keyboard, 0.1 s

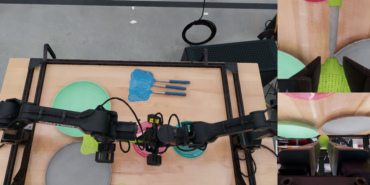R 4 897 165, -82 58 2, -3 0 -100, 12. L -105 892 168, 2 100 0, -3 0 -100, 29. Camera 1021, 1 93 37, 100 -1 0

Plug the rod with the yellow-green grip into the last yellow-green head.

R> d3 x12 L> r1 x5
